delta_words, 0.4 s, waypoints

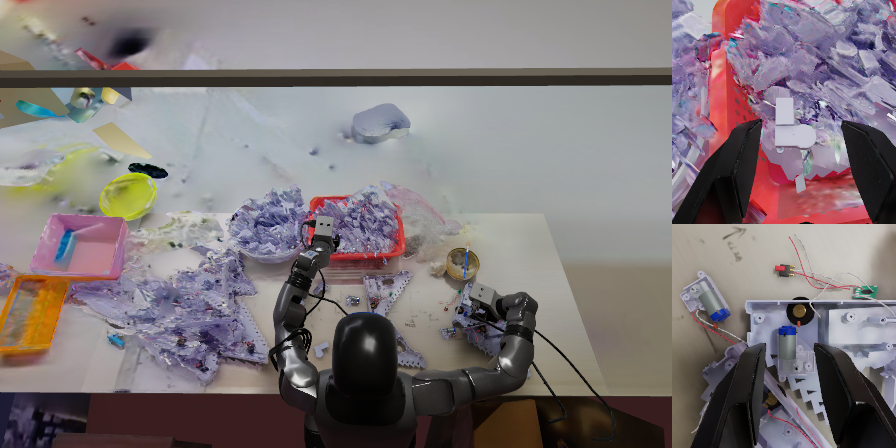R 389 1035 360, -41 89 21, 47 1 88, 29. L -34 983 587, 12 63 77, 99 -1 -15, 49. Camera 1102, -1 84 54, 100 1 0

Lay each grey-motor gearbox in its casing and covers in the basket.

R left 7 down 1 near 8 tipaway 4 cw 8 tipleft 3 open 1 L right 2 up 12 near 21 tipnear 1 cw 7 tipleft 2 open 1
